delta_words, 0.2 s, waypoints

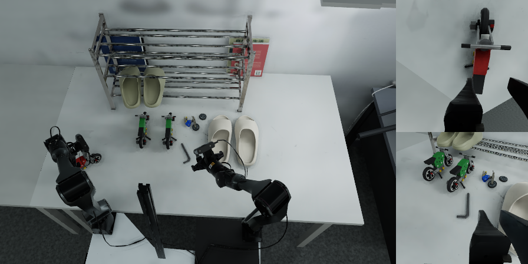R -5 1232 622, -40 55 74, 88 -1 48, 27. L -545 1240 585, -9 99 11, 57 14 -81, 60. Camera 1351, -1 86 51, 100 1 0

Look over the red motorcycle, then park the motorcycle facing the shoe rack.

R right 0 tipaway 0 close 1 L right 0 tipaway 0 open 1
